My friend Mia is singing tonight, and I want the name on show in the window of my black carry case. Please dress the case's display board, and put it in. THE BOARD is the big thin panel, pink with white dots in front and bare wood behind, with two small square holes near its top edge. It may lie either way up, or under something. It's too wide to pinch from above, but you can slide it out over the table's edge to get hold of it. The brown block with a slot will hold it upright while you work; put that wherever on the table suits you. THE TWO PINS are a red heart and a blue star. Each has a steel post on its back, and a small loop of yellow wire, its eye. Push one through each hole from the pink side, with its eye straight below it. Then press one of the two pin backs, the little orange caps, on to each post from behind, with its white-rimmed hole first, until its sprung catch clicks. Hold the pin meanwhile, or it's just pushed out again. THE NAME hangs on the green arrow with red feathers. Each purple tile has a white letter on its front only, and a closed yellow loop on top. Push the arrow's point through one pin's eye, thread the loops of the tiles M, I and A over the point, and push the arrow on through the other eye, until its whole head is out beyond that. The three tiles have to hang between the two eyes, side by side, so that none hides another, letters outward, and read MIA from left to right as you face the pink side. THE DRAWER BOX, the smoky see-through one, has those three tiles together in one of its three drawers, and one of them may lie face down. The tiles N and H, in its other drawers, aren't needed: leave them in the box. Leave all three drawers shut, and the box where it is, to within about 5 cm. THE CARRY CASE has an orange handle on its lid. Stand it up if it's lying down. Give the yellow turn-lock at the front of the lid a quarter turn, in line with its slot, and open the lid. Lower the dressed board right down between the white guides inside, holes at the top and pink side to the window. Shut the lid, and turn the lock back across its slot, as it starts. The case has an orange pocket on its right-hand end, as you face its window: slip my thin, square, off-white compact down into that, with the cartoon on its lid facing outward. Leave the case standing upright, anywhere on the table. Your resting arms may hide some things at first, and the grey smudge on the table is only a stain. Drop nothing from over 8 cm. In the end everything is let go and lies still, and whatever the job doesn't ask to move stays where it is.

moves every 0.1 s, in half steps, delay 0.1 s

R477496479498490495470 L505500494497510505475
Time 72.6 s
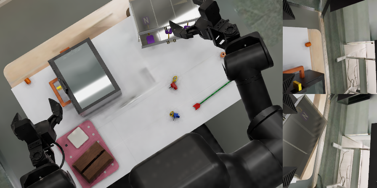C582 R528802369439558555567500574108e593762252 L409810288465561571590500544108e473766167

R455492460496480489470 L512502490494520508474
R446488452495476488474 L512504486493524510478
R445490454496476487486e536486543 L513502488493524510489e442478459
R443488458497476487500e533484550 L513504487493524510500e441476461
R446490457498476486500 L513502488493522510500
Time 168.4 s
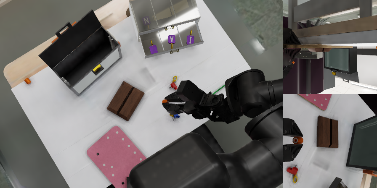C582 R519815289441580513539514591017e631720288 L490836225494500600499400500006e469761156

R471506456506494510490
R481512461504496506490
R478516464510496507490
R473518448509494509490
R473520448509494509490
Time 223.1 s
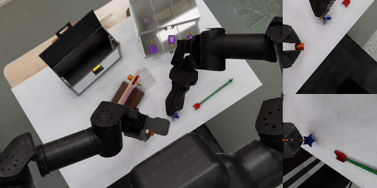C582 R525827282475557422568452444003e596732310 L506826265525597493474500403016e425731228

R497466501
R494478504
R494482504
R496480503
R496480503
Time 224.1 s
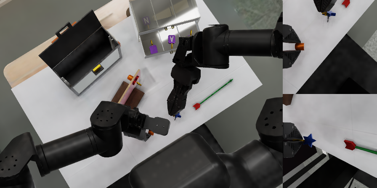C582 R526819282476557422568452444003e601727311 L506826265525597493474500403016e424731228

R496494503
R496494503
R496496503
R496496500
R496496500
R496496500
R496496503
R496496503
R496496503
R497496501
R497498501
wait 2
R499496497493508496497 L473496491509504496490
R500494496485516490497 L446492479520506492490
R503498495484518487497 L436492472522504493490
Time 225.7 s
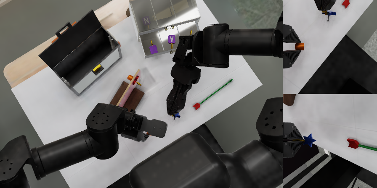C582 R525817281473555421565449443003e601727311 L502825264527596498473506404016e421729224

R503498495485518490497 L444490469521506490490
R502496492483520489497 L441488470522506488490
R504498493484518487497 L438492471520504492490
R505498494486518488497 L441490470520506492490
R503498495483520489497 L438488471522506491490
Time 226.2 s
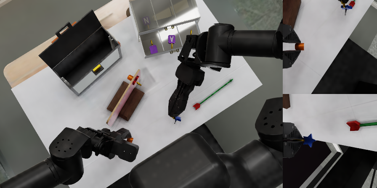C582 R525816280465546418549435442003e602728310 L486822258535592516470527409016e407721201

R505498494483518489497 L438492473520504492490
R504498493484520487497 L439488483521506490490
R502496492480522486497 L432484497526506489490
R504498493485516490497 L441490501520502492490
R504498493485516490497 L450486515519502494490
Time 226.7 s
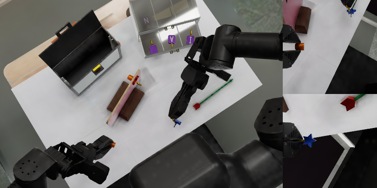C582 R526815278455537419532422446003e604728308 L471818254545583532469549418016e403713182

R502494492482520486497 L452474532525506490490
R504498493486516488497 L451480531519504494490
R504498493486516488497 L458482539519502494490
R502496492482518486497 L467474553522504491490
R504496493483516489497 L466478550521504495490
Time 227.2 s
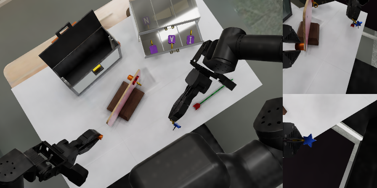C582 R525813276446531422516412455003e606729307 L461812262553572545471566430016e402710179

R500496491483518489497 L484478557522506493490
R500496491480520486497 L501480564525506490490
R502496492484516487497 L504486554520506492490
R501496494485514490497 L518496545517506493490
R500494491483516489497 L531494554522506491490
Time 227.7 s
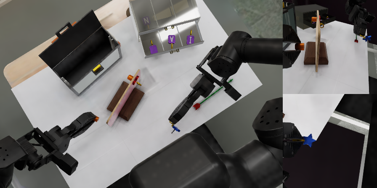C582 R525812274437525427500405468003e608729305 L460807277560557556473580447016e402712187

R499498488483518489497 L535494554521504490490
R497494487479520487497 L517500529509502496490
R497492485476524486497 L504504506
R494492486473524486497 L499504497
R495494484471524487497
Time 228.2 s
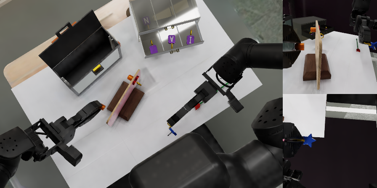C582 R523810272426519436485402488003e611730303 L464805285564548560476587456016e404715194

R489494486471524487497
R488496483471524487497
R485496486471524490497
R485496486469524491497
R482498486468522493497
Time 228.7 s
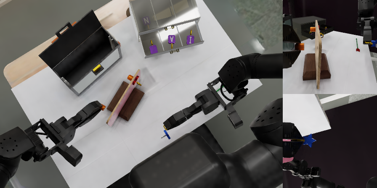C582 R519807270414512450476405518003e614732299 L465806285564548560476587456016e404716194

R482500486467522494497
R482500486466522496497
R482502486466520496497
R480504490466520496497
R480504490467522499497
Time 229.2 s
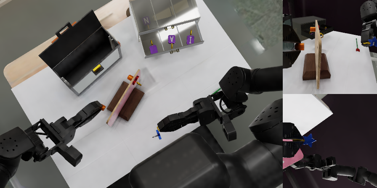C582 R514807268406503466480416550003e613737294 L465806285564548560476587456016e404716194

R480504490466522501497e492534462
R479506489466522501497
R475506496466524501497
R476504495465522502497
R476506495467522503497
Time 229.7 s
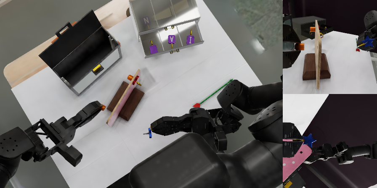C582 R508807268401495487494435575003e610745286 L465806285564548560476587456016e404716194

R476508495468522502497
R476508495468522502497
R476508495468524502497
R475508496467526503497
R476508495469524504497
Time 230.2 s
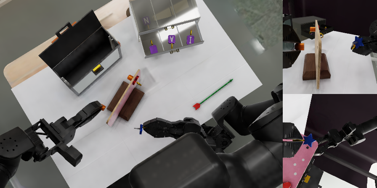C582 R501808269401492511514459590003e606752277 L465806285564548560476587456016e404716194

R473510495470524503497
R472510497470526503497
R475508496472524502497
R479508498477520502497
R482504500481516502497
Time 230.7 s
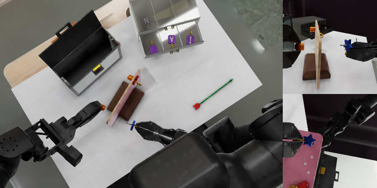C582 R495810270406496535535483592003e602758268 L465806285564548560476587456016e404716194

R487502498490510502497
R490502497490508502497
R488506501487512503497
R487504500486514502497
R485504499486512502497
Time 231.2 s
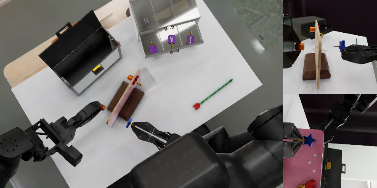C582 R491811270411499545545495589003e599760263 L465806285564548560476587456016e404716194

R492502498490508502497
R496500498e501502485
hold
hold
hold
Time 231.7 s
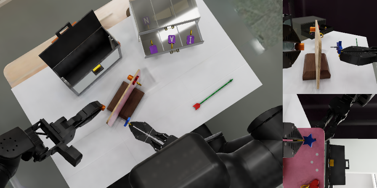C582 R490812271413501549549500587003e598760259 L465806285564548560476587456016e404716194

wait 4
R489498504
R483498507
R481496511
R487496509
R489498508
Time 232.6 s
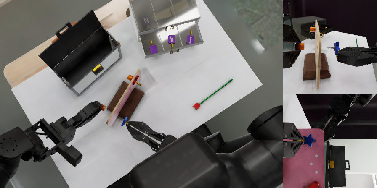C582 R488812271413501549549500587003e597761259 L465806285564548560476587456016e404716194

R487498509
R486498511
R486498511
R487498509
R493498505
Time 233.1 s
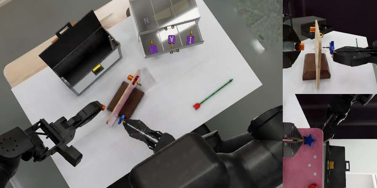C582 R485811273413501549549500587003e595761260 L465806285564548560476587456016e404716194

R497498505
R498500504
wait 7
R501500503
R500500504
R498502504
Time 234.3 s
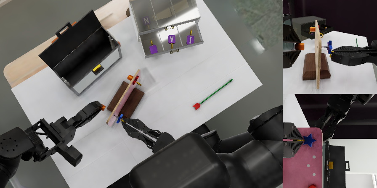C582 R484811273413501549549500587003e595761260 L465806285564548560476587456016e404716194

R498502504
R496502503
R495500502
R495500502
R495498502
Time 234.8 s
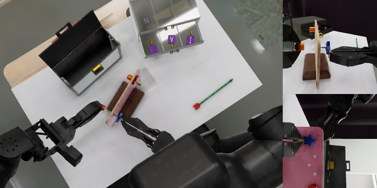C582 R483812274413501549549500587003e594762260 L465806285564548560476587456016e404716194

R496498503
hold
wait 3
R501498498
R502496496
R502496496
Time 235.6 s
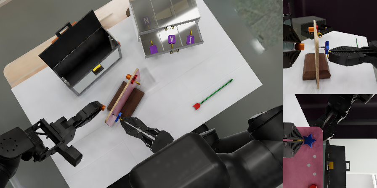C582 R483811275413501549549500587003e594762260 L465806285564548560476587456016e404716194

R504498496
R502500496
R501502498
R498504499
R496504500
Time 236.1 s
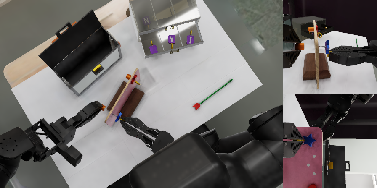C582 R483811274413501549549500587003e594762260 L465806285564548560476587456016e404716194

R495500502
R494498504
R496498503
hold
hold
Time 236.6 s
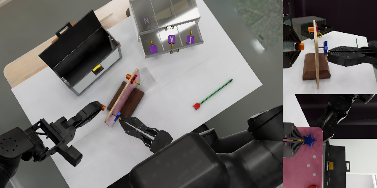C582 R482812275413501549549500587003e593762260 L465806285564548560476587456016e404716194

hold
R497500501
R494500504
R491500504
R491500504
R491500504
R489500504
R489500504
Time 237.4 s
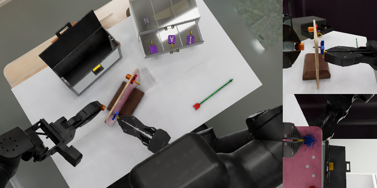C582 R480811276413501549549500587003e592762261 L465806285564548560476587456016e404716194

R491500504
R494500504
hold
hold
hold
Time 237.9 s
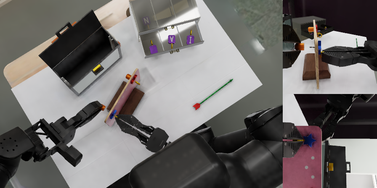C582 R479811277413501549549500587003e591762261 L465806285564548560476587456016e404716193

L504500497
L507500495
L511502492
L510502489500498500490
L509502491
L506502492
L504500496
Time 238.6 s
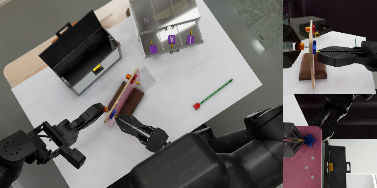C582 R478812277413501549549500587003e591762261 L467806284564548560476587456016e404716192

L504500496
L506500496
L507500495
L511500492
L512500490
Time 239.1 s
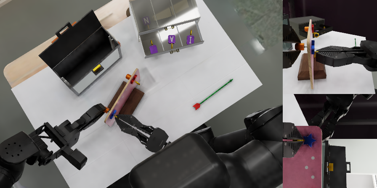C582 R478812277413501549549500587003e591762261 L468806283563548561476587456016e403716191

R500500500499500497497 L514498489
R501500498 L514498489
R504500497499500497497 L512498490
R504500497497500496497 L512500490
L514498489
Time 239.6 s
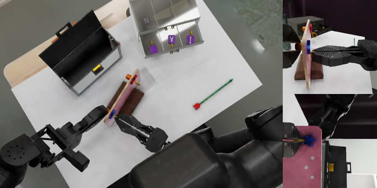C582 R478811277413503549549500587003e592762261 L469806282563548561476587456016e403716190

R504500500497500496497 L517498488
L516498490
L516498490
L514498489
L514498489
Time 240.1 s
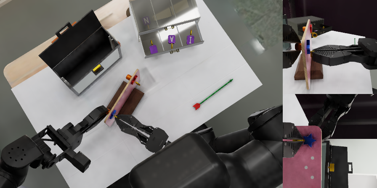C582 R479811276413505549549500587003e594761262 L470806281562548561476587456016e403716189

L514500489
L513500491
L513498491
L513498491
R500500500 L507500495501502498490
L500500500500500500490
R500500500500500500514 L500500500500500500515
R500500500500500500511 L503500499500500500515
R500500500500500500508 L503500499500500500513
R503500499 L503498499500500500506
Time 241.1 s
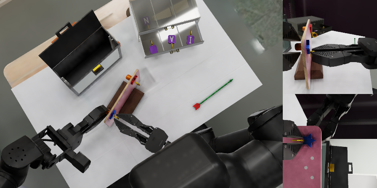C582 R478811276413505549549500587012e594761262 L470806281562548561476587457026e403716189

hold
hold
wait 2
R515500492 L486496497
R524500488 L478492495
R526502484 L475490496
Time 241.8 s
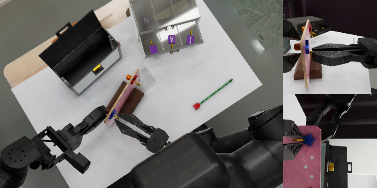C582 R480811276413505549549500587013e595761262 L469805280563548561476587456030e403715188

R519500485 L480490499
R515500488 L482492500
R514500489 L484494501
R514500489 L485494499
R515500488 L485492499
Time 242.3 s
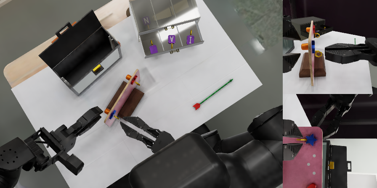C582 R484811274413505549550500587013e598760261 L465804279563548561476587456030e403714186

R514500489 L485492499
R508502493 L490496502
R504502496 L495498502
R502500496
R502502496
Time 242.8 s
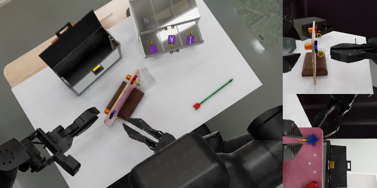C582 R486810272413505549549500587013e599760261 L463803279562548561476587456030e403713185

R502502496
R502502496
R502502496
R502502496
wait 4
R517500506507490490527
R534498513517482480527
R546496521521478477520
